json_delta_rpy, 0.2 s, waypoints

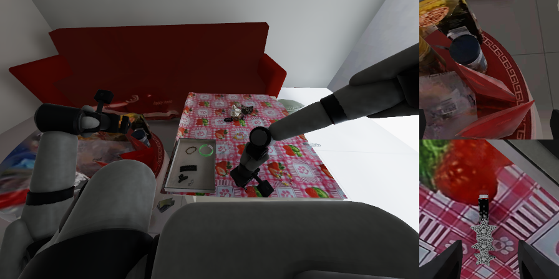R 307 -77 33, -1 0 -100, -61 80 1, 40. L 478 440 221, 75 11 -65, -2 -98 -19, 89. Base. Camera 64 58 544, 70 0 -72, -1 -100 0

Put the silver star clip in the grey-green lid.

{"right": {"position": {"x": 1.5, "y": 3.8, "z": -18.8}, "rotation": {"roll": 0.4, "pitch": 0.1, "yaw": -0.2}, "grip": 0.46}, "left": {"position": {"x": 0.1, "y": -0.3, "z": -0.4}, "rotation": {"roll": 0.0, "pitch": -0.1, "yaw": 0.2}}, "base": {"forward": -0.1, "left": 0.0, "turn_left": 0.0}}
